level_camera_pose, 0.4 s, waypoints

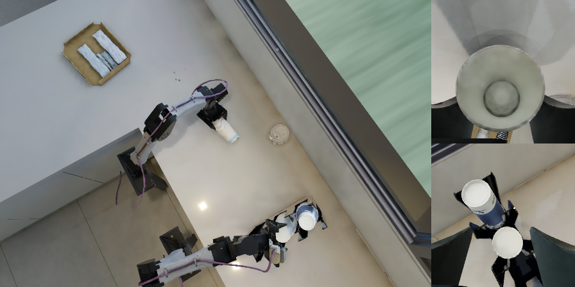R 252 1118 -84, 98 17 6, 2 24 -97, 86. L 21 1402 430, 18 97 -18, 73 -2 68, 64. Camera 1438, 0 97 23, 100 0 0
R563780229598517506502524403086 L505850357518597482573498568064

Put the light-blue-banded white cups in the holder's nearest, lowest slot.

R561778234597520515509528404087 L514827341535589471578490562023
